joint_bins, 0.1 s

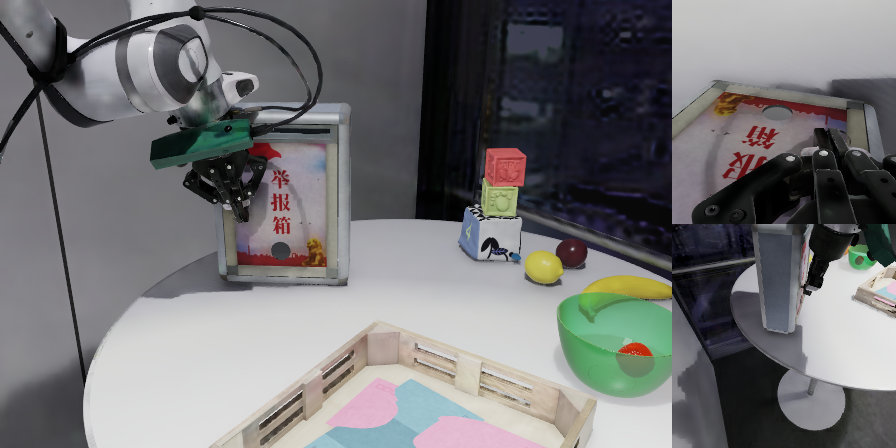R joints 19 21 11 -114 -22 151 -7, 596 326 135, 32 5 -95, -78 58 -23, 6. Camera 209 -503 473, 52 77 -37, 83 -56 0

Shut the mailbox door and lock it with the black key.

132 128 124 128 119 129 136 0
